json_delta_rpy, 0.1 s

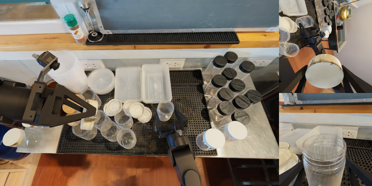R 599 -242 61, 97 25 -5, 25 -97 -1, 71. L 505 -44 310, 5 -85 -53, -16 -53 83, 60. Camera 416 -168 576, 45 5 -89, 3 -100 -4

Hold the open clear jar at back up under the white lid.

{"right": {"position": {"x": 0.2, "y": 0.2, "z": 0.4}, "grip": 0.73}, "left": {"grip": 0.46}}
